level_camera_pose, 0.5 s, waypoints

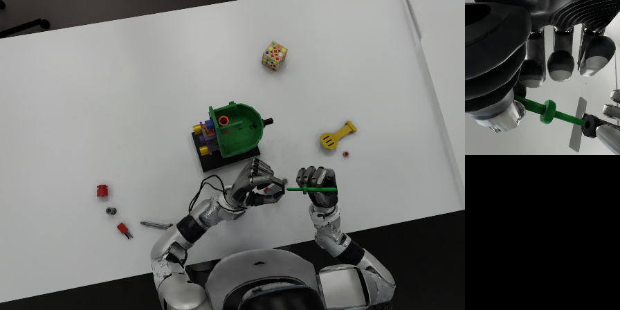R 165 572 74, -44 -85 -30, 5 31 -95, 7, tips -6 -87 129, -8 -108 129, 2 -77 89, 16 -82 84, 33 -86 75. L 96 591 77, 92 -32 -22, -12 -77 63, 17, tips -4 80 132, -6 111 131, 3 80 84, 18 83 80, 32 84 73. Camera 864, 0 97 24, 100 0 0
R541643268456415470505531405007t500500500i500500500m500500500r500500500l500500500 L524648269592468478488423563017t500500500i500500500m500500500r500500500l500500500

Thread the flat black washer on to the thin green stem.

R540643268456415470506531405000 L524648269592467477488423563000
